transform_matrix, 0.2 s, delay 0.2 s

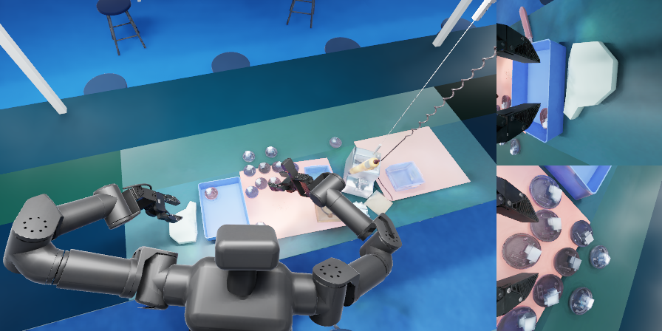R 543 -116 66, 45 51 -73, 76 -65 1, 74. L 306 286 164, 17 -47 -86, 94 35 0, 61. Camera -90 -11 1272, 50 2 -87, 8 -100 2
right matrix: 0.474 0.757 0.450 0.543 0.555 -0.654 0.515 -0.116 0.684 0.005 -0.730 0.066; gripper: 0.074
left matrix: -0.299 0.939 0.172 0.306 0.812 0.345 -0.472 0.286 -0.502 -0.002 -0.865 0.164; gripper: 0.061

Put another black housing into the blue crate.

right matrix: 0.473 0.757 0.451 0.543 0.554 -0.654 0.516 -0.115 0.685 0.006 -0.728 0.032; gripper: 0.075
left matrix: -0.299 0.939 0.171 0.306 0.811 0.345 -0.472 0.286 -0.502 -0.002 -0.865 0.164; gripper: 0.060
